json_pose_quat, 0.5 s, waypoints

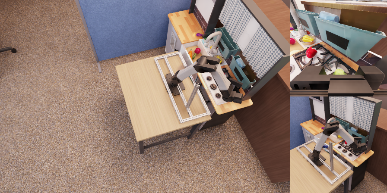R 384 -195 176, 76 53 -38, 61 -79 12, 30. Camera -442 -696 1454, 13 44 -89, 96 -29 0
{"arm": {"position": [0.384, -0.195, 0.176], "rotation": [0.134, -0.775, -0.299, -0.540], "gripper": 0.030}}

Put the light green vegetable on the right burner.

{"arm": {"position": [0.384, -0.197, 0.176], "rotation": [0.131, -0.776, -0.299, -0.540], "gripper": 0.048}}
